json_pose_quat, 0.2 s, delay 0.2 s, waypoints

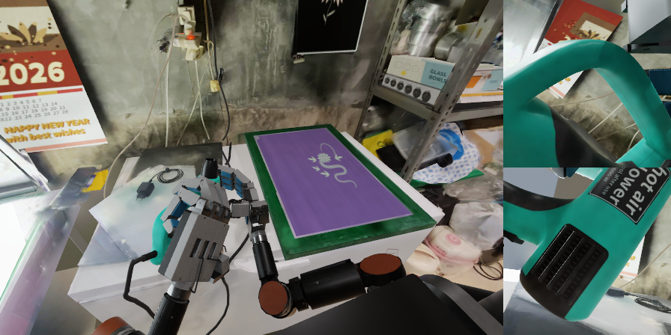R 559 -57 145, 20 98 6, -92 16 36, 119, tips -101 -40 148, -149 -181 139, -120 -198 136, -92 -216 134. L 501 8 173, 83 52 -22, 38 -23 90, 45, tips -107 1 147, -120 148 144, -76 136 136, -22 96 46. Base. Head -20 38. Camera 122 -20 576, 75 -27 -61, -33 -94 1
{"right": {"position": [0.559, -0.057, 0.145], "rotation": [0.469, -0.328, 0.601, 0.558], "gripper": 0.119, "thumb": [-0.101, -0.040, 0.148], "index": [-0.149, -0.181, 0.139], "middle": [-0.120, -0.198, 0.136], "ring": [-0.092, -0.216, 0.134]}, "left": {"position": [0.501, 0.008, 0.173], "rotation": [0.186, 0.508, 0.591, 0.598], "gripper": 0.045, "thumb": [-0.107, 0.001, 0.147], "index": [-0.120, 0.148, 0.144], "middle": [-0.076, 0.136, 0.136], "ring": [-0.022, 0.096, 0.046]}, "base": [0.000, 0.000, 0.000], "head": [-0.343, 0.664]}

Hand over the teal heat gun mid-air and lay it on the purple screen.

{"right": {"position": [0.559, -0.056, 0.145], "rotation": [0.469, -0.327, 0.604, 0.556], "gripper": 0.120, "index": [-0.148, -0.179, 0.139], "middle": [-0.119, -0.197, 0.137], "ring": [-0.091, -0.216, 0.134]}, "left": {"position": [0.501, 0.008, 0.172], "rotation": [0.186, 0.509, 0.591, 0.598], "gripper": 0.000, "ring": [-0.022, 0.096, 0.047]}, "base": [0.000, 0.000, -0.001], "head": [-0.342, 0.663]}
